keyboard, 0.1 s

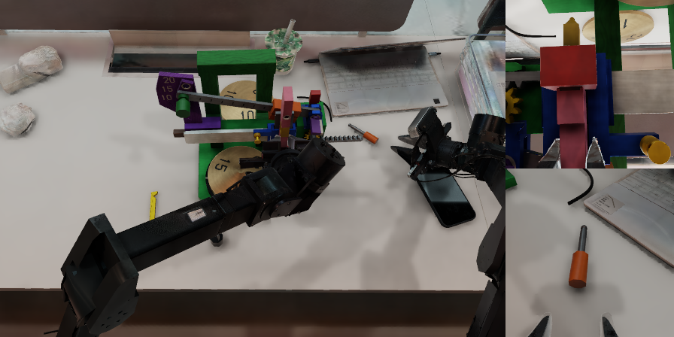R 339 818 511, -67 51 54, 63 0 78, 30. L 65 679 432, -3 50 87, -100 1 -4, 15. Camera 862, 1 88 48, 100 -1 0

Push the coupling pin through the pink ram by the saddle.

L> f2 w1 x15
